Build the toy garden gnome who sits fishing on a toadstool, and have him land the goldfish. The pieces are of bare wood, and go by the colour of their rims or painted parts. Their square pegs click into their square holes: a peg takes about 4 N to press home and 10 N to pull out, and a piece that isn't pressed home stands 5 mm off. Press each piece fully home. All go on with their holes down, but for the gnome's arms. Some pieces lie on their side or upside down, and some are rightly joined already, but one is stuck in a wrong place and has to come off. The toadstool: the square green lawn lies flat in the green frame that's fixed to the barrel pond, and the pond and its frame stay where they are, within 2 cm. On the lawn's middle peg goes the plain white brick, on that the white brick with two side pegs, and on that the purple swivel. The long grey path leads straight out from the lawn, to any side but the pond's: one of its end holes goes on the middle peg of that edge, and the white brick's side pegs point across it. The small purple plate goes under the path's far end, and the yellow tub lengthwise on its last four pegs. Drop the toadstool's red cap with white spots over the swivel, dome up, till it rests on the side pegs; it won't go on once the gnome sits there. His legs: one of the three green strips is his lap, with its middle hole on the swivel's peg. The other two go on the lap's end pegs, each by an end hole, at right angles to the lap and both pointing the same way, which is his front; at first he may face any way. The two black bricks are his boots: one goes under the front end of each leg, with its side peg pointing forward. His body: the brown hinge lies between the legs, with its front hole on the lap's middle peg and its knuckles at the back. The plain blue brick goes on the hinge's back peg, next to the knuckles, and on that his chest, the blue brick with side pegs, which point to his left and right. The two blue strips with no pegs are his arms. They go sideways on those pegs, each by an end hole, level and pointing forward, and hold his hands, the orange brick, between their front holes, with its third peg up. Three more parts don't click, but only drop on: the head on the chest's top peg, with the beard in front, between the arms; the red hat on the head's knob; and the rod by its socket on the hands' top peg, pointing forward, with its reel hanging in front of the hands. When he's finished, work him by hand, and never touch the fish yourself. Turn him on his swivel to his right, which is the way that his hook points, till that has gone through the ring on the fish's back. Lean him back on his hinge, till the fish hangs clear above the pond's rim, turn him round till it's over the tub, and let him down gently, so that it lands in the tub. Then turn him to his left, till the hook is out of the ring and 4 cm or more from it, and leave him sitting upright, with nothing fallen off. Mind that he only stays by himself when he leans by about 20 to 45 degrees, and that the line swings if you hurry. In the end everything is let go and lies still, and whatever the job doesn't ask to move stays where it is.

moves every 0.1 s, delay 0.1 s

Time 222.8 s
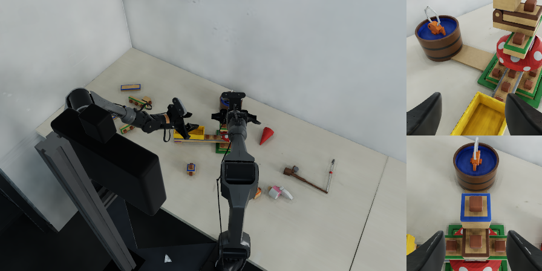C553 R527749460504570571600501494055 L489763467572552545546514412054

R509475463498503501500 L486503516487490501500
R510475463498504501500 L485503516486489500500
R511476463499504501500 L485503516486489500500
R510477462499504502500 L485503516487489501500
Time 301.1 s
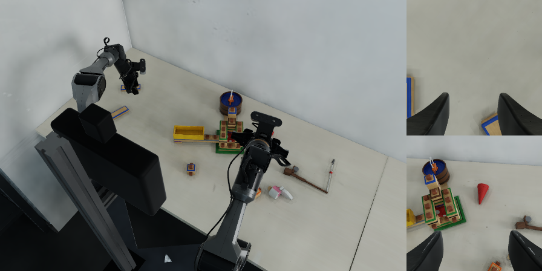C553 R542706400522563575593511464057 L421772521521597507510505401041

L480496523504499498500
L478497525505499498500
L474498530506500498500
L481496521504500499500
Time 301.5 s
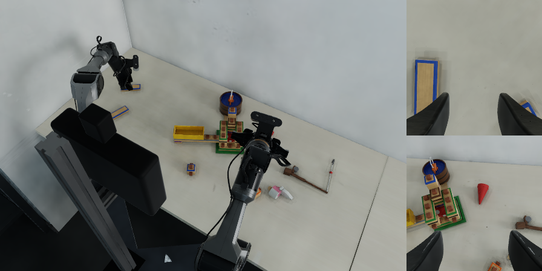C553 R542706400522563575593511464057 L414774530523597512511509401041

L483497521505500499500
L487498520505500499500
L488499521505500499500
L489499519504500499500
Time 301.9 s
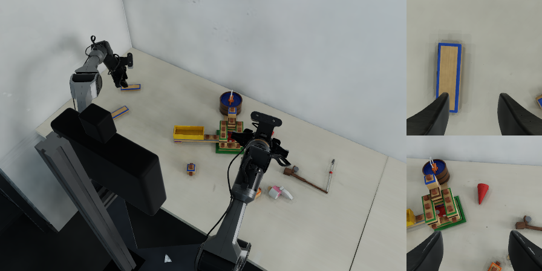C553 R542706400522563575593511464057 L407776536523596515512513401041

L490497517504499499500
L494495512503499499500
L498496508
L501497507
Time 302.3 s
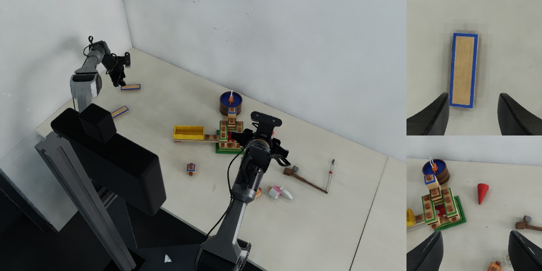C553 R542706400522563575593511464057 L404778541523596517512515402041

L502499506
L503500506
L503500507503500499500
L503499508504500499500
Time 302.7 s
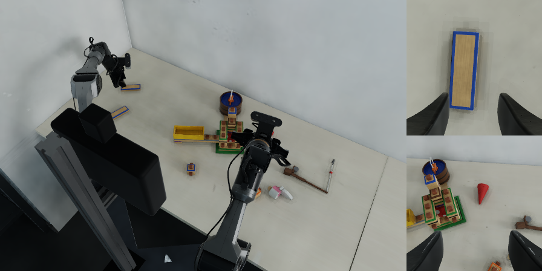C553 R542706400522563575593511464057 L404781541523596516513514402041

L502496507503500500500
L502495505
L503495503
L502493503
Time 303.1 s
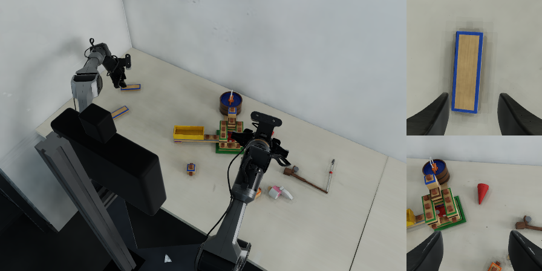C553 R542706400522563575593511464057 L404782542523596517512515402041

L502491503
L502491503
L502492503
L502494502
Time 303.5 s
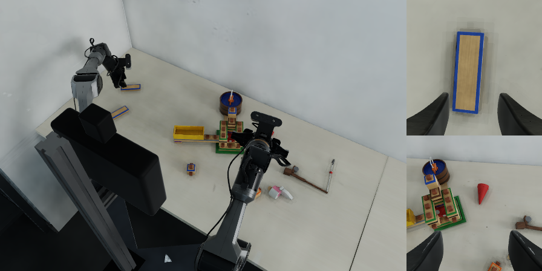C553 R542706400522563575593511464057 L404782543523596518512515402041

L501495501
L501496500
L500497500
hold
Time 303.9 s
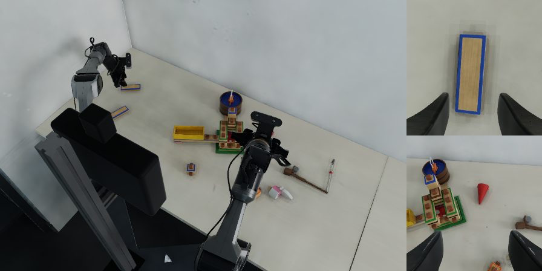C553 R542706400522563575593511464057 L405781543523595519512516402041

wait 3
L503508502
L507516504
L509523506
L509528508
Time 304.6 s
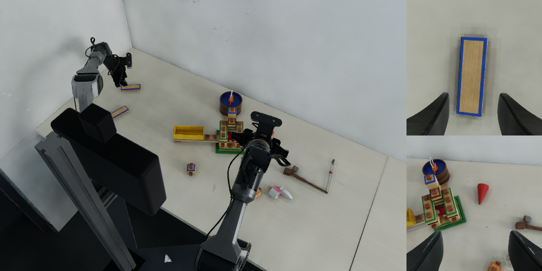C553 R542706400522563575593511464057 L406782544523595519512517402041

L507529507
L506526506
L505524507501500499500
L505522507
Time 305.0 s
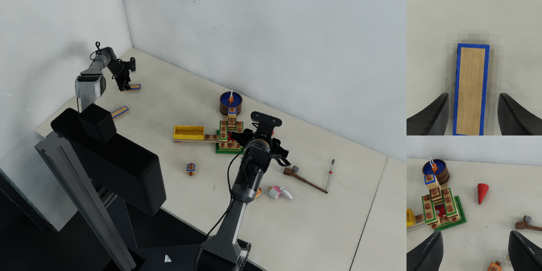C553 R542706400522563575593511464057 L408789545523595519512516402041

L504518505
L503514503
L503510501500501500460
L502508500499501500460
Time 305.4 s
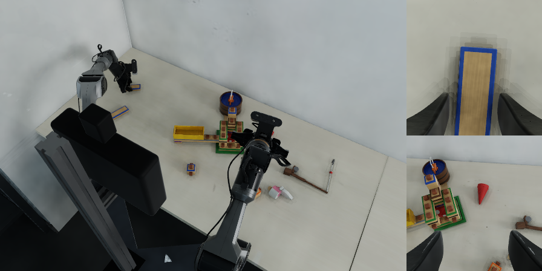C553 R542706400522563575593511464057 L409793546523595520513517402034

L502507500500500500474
L501508500499500500493
L500509499
L500509498
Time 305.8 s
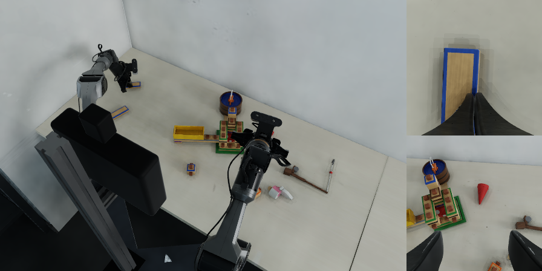C553 R542706400522563575593511464057 L409792547524595521512518402000

L500508499
L500502499
L500497498
L500487497
L500477496
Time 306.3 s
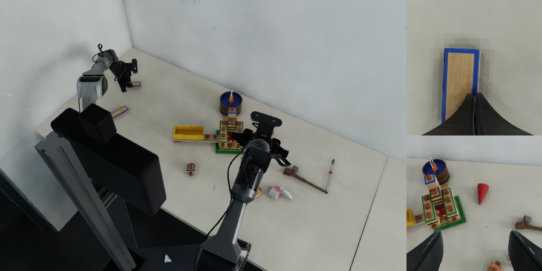C553 R542706400522563575593511464057 L409792548524595521512518402000

L500479497
L499482498
L499485499
L499486499
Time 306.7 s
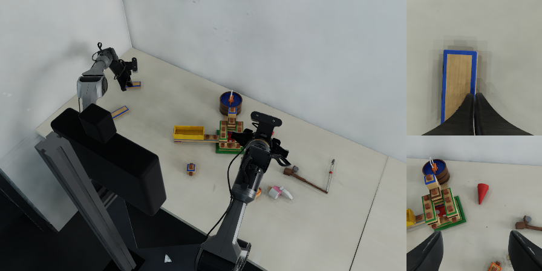C553 R542706400522563575593511464057 L410791547524595519512516402000

L499486500
L498486500
L499488500
L499492500
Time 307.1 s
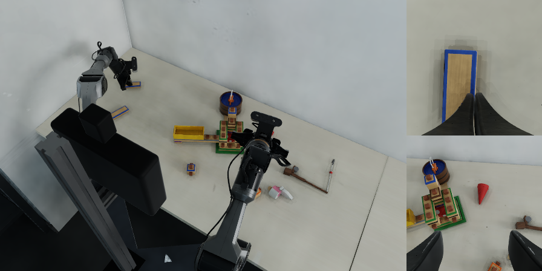C553 R542706400522563575593511464057 L409789547524595519512516402000

L499496500
hold
hold
hold
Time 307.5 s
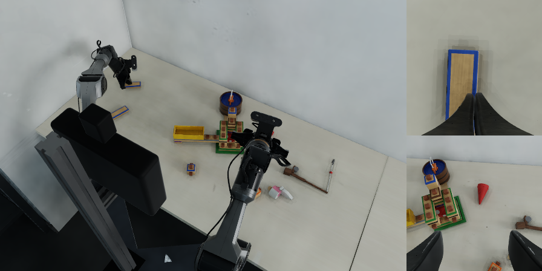C553 R542706400522563575593511464057 L409787547524595520512517402000

L500500500501500500540
L500500500501500500540
L500501500500500500532
L500502499500500500513
L500503499
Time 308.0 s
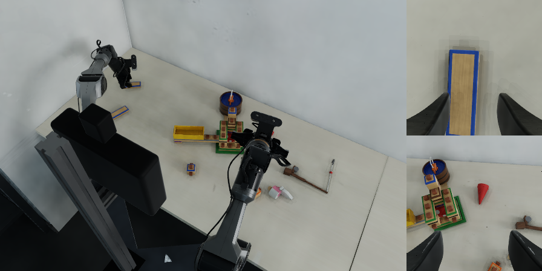C553 R542706400522563575593511464057 L409786547524595520512517402041

L500503499
hold
hold
L497491500
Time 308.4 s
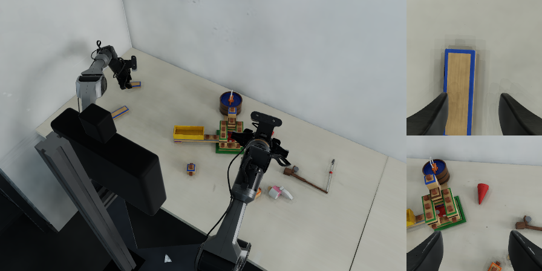C553 R542706400522563575593511464057 L409787546524595519512516402043

L494481498
L489478493
L486479488
L487487489
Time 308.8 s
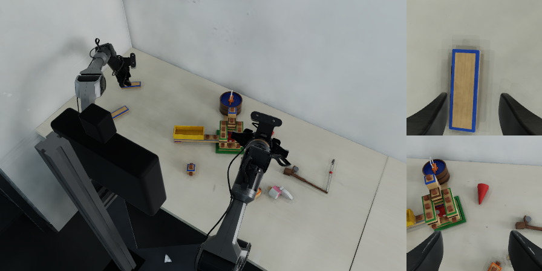C553 R542706400522563575593511464057 L408782546524595522512519403043

L492496492
L497501494
L499502495497500499500
L500501496
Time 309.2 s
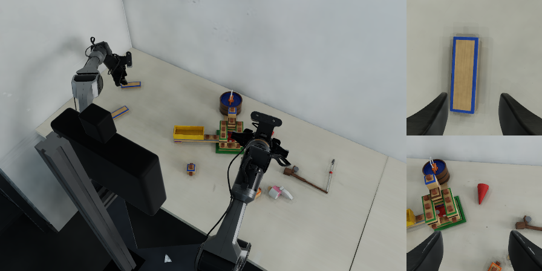C553 R542706400522563575593511464057 L405780545523595522513520403043

L500500497
hold
hold
hold
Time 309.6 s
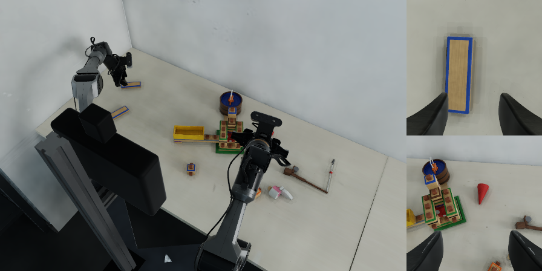C553 R542706400522563575593511464057 L405780544523595520512517402043

hold
hold
hold
hold
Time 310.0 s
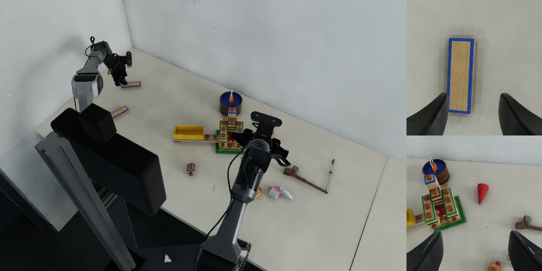C553 R542706400522563575593511464057 L406780544524595520512518402043

hold
hold
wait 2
L496499501498494494500
L492498503497488489500
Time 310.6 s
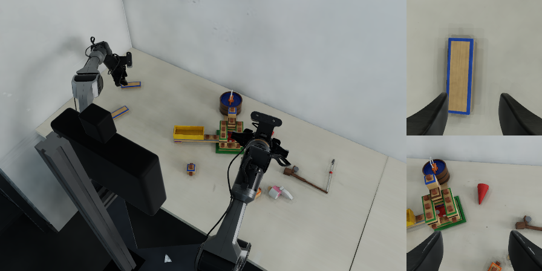C553 R542706400522563575593511464057 L406780544524595520513517402043

L489496506496483485529
L487495508496481483529
L488495509497481483516
L490496509497483483500
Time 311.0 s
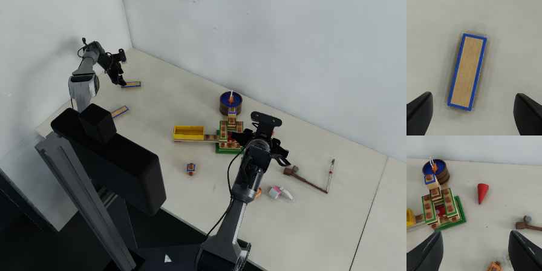C553 R542706400522563575593511464057 L402779546535591522532510406070

L494497506498488488500
L500501503498494493500
L503504501498497497500
L506507501
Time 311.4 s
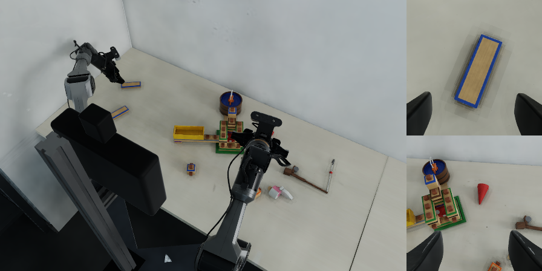C553 R542706400522563575593511464057 L399778548543587525545504411071

L507508500498500498500
L508508501
L508507501
L506504501
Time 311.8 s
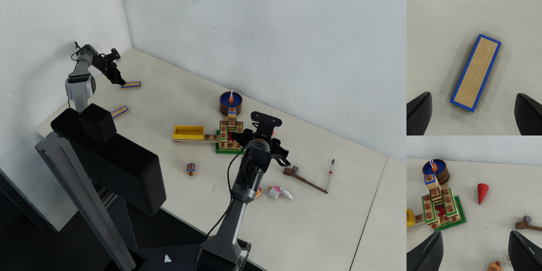C553 R542706400522563575593511464057 L400781548544587524546501411071

L505501501
L504501500
L503501500
L503501500
L503501500
L503501500
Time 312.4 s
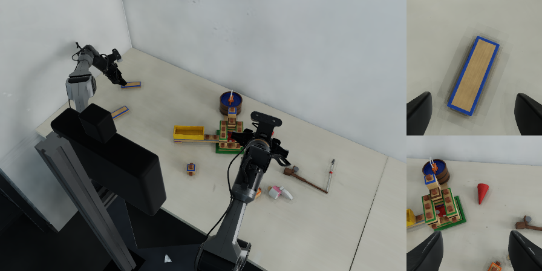C553 R542706400522563575593511464057 L401782548545587523545500411071

hold
hold
hold
hold
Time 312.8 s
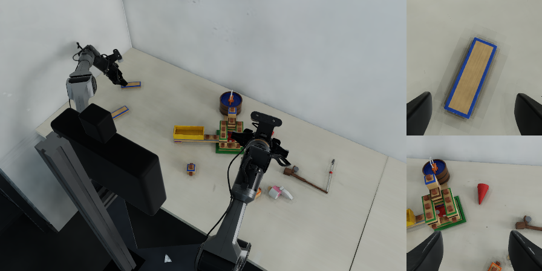C553 R542706400522563575593511464057 L402782548545587522545500411071

hold
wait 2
L504507503
L509514505
L513520507
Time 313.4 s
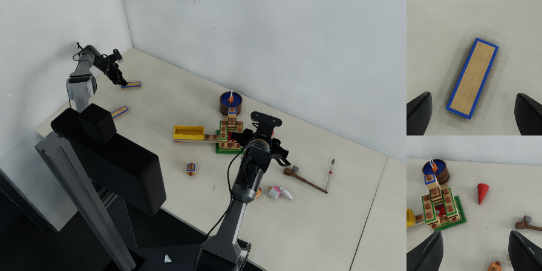C553 R542706400522563575593511464057 L402782548544586523545501411071

L514524507
L512523506
L510519506
L509517506
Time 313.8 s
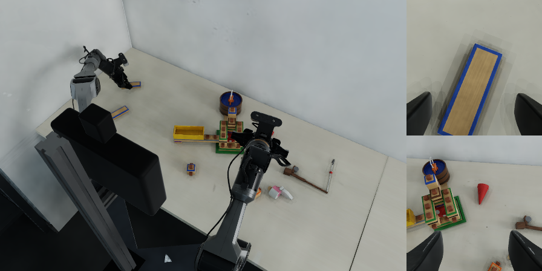C553 R542706400522563575593511464057 L407790550545587522545500411071

L508516507
L506511506
L504507505
L501501504501500500460
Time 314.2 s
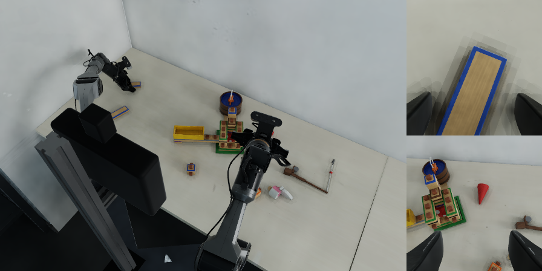C553 R542706400522563575593511464057 L409795550545587522545499411071

L500499504501500500460
L500498504501500500460
L500499503501500500462
L500499502501500500470
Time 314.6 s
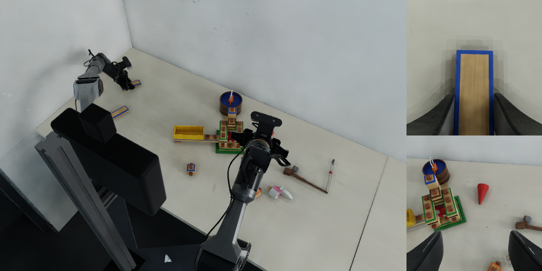C553 R542706400522563575593511464057 L409795551544587522545500411031

L500499502501500500470
L500499502500500500470
L500494501
L500489500
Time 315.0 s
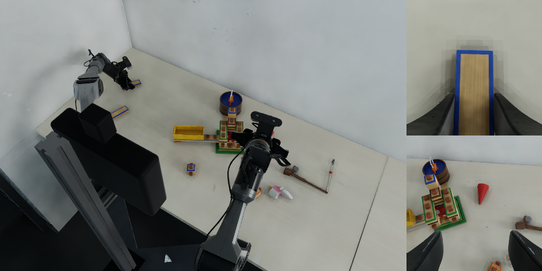C553 R542706400522563575593511464057 L409795552544587523545501411031

L500480498
L500472497
L500476497
L499483497
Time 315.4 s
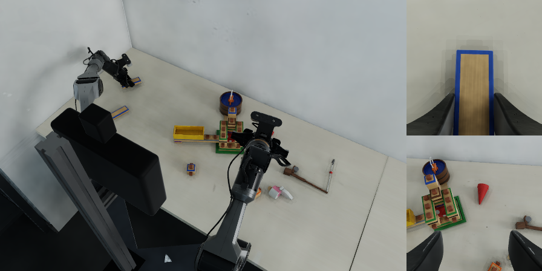C553 R542706400522563575593511464057 L409791553545586524546500411031

L499491497
L499496496
L499496496
L498496497
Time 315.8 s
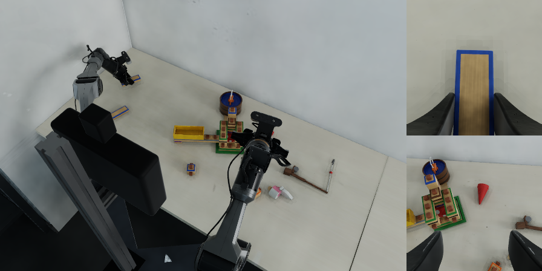C553 R542706400522563575593511464057 L409789553545586524546501411031

L499496497
L499497498
L499498500
L500499500
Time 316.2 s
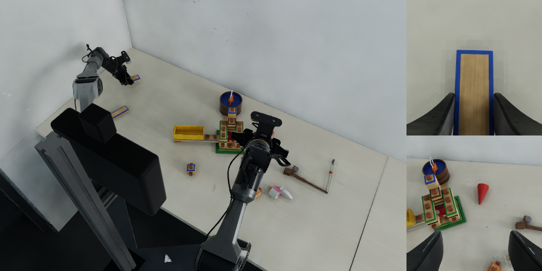C553 R542706400522563575593511464057 L409788552544587523545500411031

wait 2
L500490498
L499480495
L505468481500503501490
L511461468500506502490
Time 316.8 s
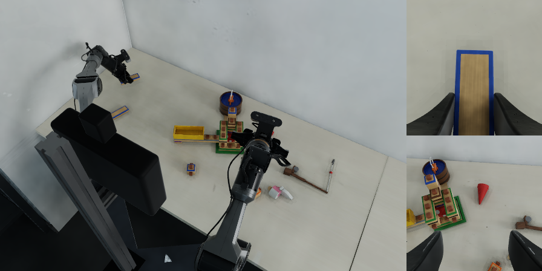C553 R542706400522563575593511464057 L409784551544587523545501411031

L516468461499508502490
L520477460499510503490
L521485461498511503490
L520491460498512503490
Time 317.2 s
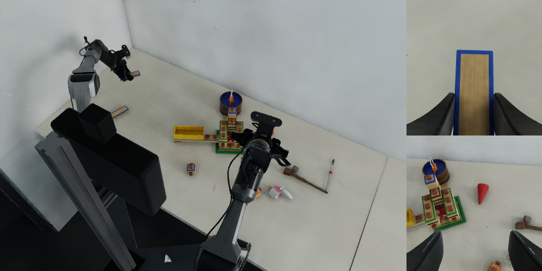C553 R542706400522563575593511464057 L414771540544587520538502408031

L520493460498512503490
L520494460499512503490
L521496459499513503490
L521498459499514503490
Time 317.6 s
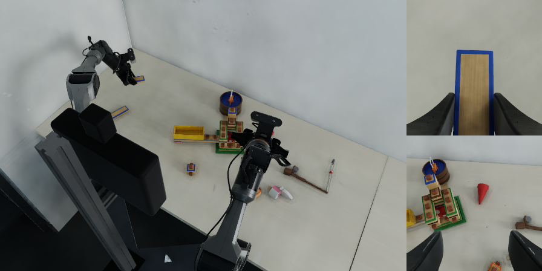C553 R542706400522563575593511464057 L421766527544589514526502403031

L520500460499514503490
L519502459499515503490
L518504458498515502490
L518505458498516502490
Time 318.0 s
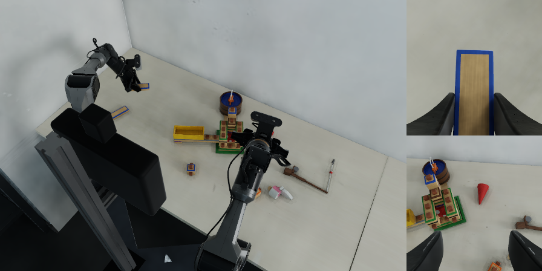C553 R542706400522563575593511464057 L428764514543590506511502401031

L517506457498516503490
L516507456498517503490
L515507457498517503490
L514509457498518502490
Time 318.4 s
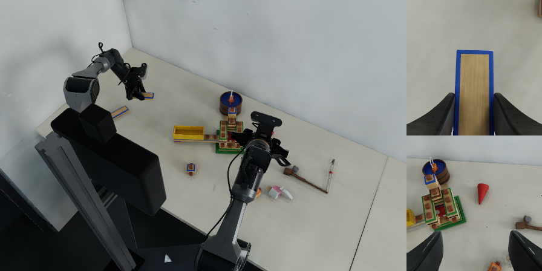C553 R542706400522563575593511464057 L434764501541591498493501400031

L513510456498519502490
L511510460498517502490
L510511460498517502490
L510511458498519502490
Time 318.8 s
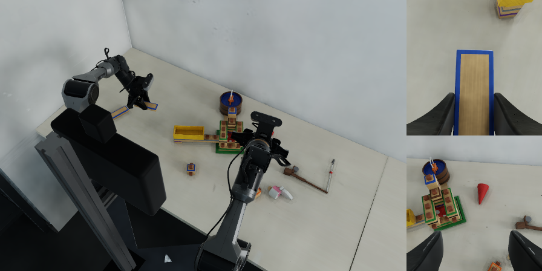C553 R542706400522563575593511464057 L439766488538592490474500403031

L507511464498516502490
L507511463498518502490
L507512461497519502490
L505511468498516502490
